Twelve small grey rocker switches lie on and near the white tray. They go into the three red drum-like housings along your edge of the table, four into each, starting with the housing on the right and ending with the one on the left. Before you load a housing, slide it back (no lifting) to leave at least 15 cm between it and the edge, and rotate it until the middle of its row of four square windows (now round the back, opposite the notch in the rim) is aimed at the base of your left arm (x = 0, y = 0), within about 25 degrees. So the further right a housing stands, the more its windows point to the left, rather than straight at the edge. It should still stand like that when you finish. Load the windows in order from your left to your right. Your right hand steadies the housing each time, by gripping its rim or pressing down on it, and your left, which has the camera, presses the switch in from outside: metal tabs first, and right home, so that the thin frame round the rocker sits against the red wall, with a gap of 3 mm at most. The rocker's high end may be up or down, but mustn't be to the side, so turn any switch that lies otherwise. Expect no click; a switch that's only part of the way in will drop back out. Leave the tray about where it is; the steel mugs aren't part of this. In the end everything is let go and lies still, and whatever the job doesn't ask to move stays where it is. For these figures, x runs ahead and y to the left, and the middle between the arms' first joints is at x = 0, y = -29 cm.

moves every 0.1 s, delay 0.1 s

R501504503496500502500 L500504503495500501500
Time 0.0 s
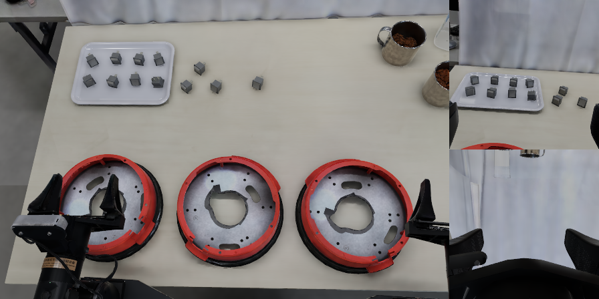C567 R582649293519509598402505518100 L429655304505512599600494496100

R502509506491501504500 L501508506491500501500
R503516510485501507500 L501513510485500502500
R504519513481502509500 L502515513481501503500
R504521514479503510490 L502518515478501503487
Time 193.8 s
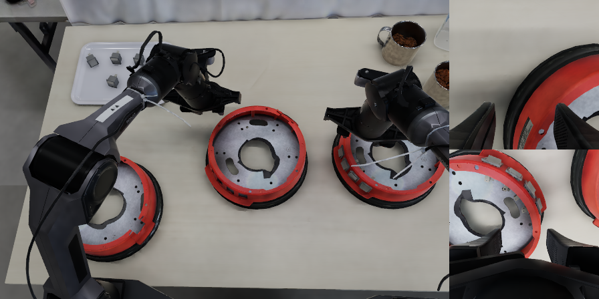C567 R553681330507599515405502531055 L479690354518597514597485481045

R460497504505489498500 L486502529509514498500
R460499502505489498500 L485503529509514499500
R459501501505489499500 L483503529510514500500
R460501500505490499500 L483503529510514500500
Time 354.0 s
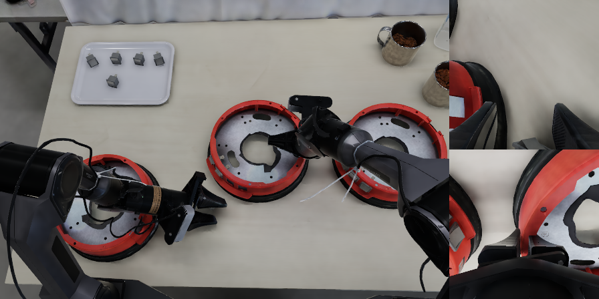C567 R530698332504596527401500512008 L484701298583555497455565438043

R500510491496499499493 L498484503488485501500
R500510491496499499493 L500490504486482501500
R500509492497499499493 L501494506485480501500
R501509492497499498493 L502496507485479501500
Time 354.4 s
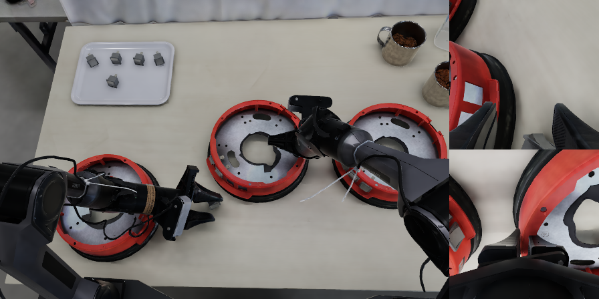C567 R530698332504596527401500512008 L483697299583555504468555423043

R501510492497499498493 L502497507485479501500
R500509492497499498493 L501498506485479501500
R500509492496499499493 L500498506485480500500
R500510492496499499493 L499499505485480500500
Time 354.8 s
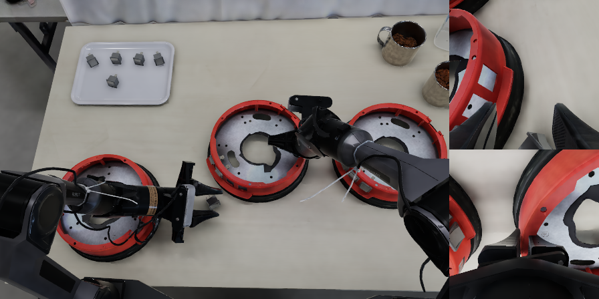C567 R530698332504596527401500512008 L484696302581556514487541410043

R500510492497499498493 L499500504485480500500
R500509492497499498493 L498500503485479499500
R500509492497499498493 L497501503485479499500
R500509492497499499493 L497501503485479499500
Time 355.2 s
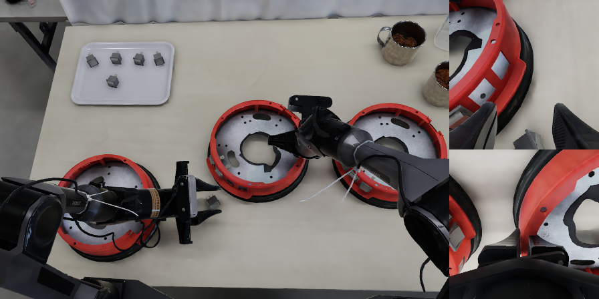C567 R530698332504596527401500512008 L484697303578558522509525404043

R500509492496499499493 L496501503485480499500
R500510492497499498493 L495502502485480498500
R500509492497499498493 L494502501485480498500
R500509492497499498493 L494503500486480497500
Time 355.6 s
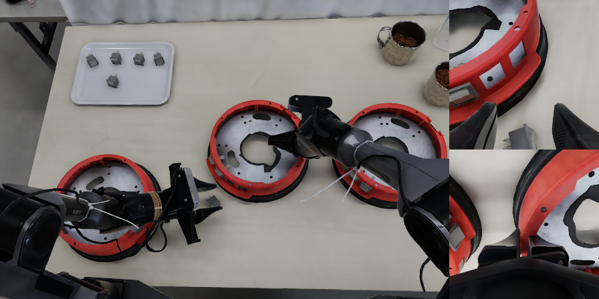C567 R530698332504596527401500512008 L483698304574561530531508405043

R500509492497499499493 L493503500486480497500
R500509492497499499493 L493503500486480497500
R500510492496499498493 L492503499485479497500
R500510492496499498493 L493502499488483498500
